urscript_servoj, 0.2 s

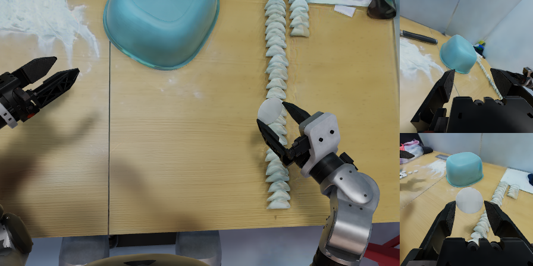R joints 9 -30 -34 -34 20 47 55, 247 -214 133, 76 48 -43, 53 -85 -2, 50. L joints -25 17 31 -18 -27 81 -49, 320 118 147, 65 -73 -22, -46 -60 65, 66. Camera 147 -3 703, 13 -15 -98, -3 -99 15
servoj([0.1545, -0.5240, -0.5987, -0.5963, 0.3486, 0.8134, 0.9535]) # right
rq_move(100) # right
servoj([-0.4448, 0.3024, 0.5429, -0.3155, -0.4717, 1.4142, -0.8548]) # left
rq_move(50) # left

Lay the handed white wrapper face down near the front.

servoj([0.1266, -0.5066, -0.5649, -0.5840, 0.3523, 0.7744, 0.9615]) # right
rq_move(105) # right
servoj([-0.4788, 0.3073, 0.5382, -0.2617, -0.5234, 1.4337, -0.8525]) # left
rq_move(51) # left
